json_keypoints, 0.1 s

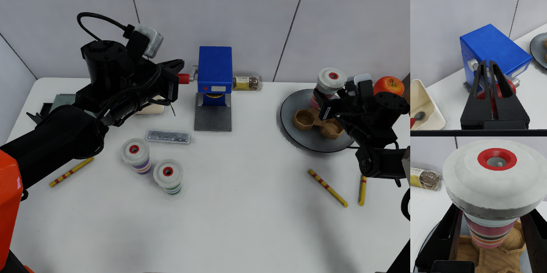R 520 -304 125, 94 26 -22, 27 -96 1, 53. L 454 66 268, 79 -55 -26, -57 -82 0, 3. Camera 56 0 656, 50 2 -86, 3 -100 0
{"right": {"points": [406.8, -335.8, 151.7, 509.6, -269.0, 125.3, 529.5, -339.2, 125.7]}, "left": {"points": [359.0, 132.0, 299.0, 447.6, 56.5, 267.8, 460.8, 75.6, 267.7]}}

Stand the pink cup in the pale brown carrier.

{"right": {"points": [416.6, -350.8, 149.6, 525.1, -304.7, 122.4, 533.6, -335.7, 122.7]}, "left": {"points": [358.9, 131.8, 298.9, 447.8, 56.8, 267.6, 460.4, 75.0, 267.5]}}
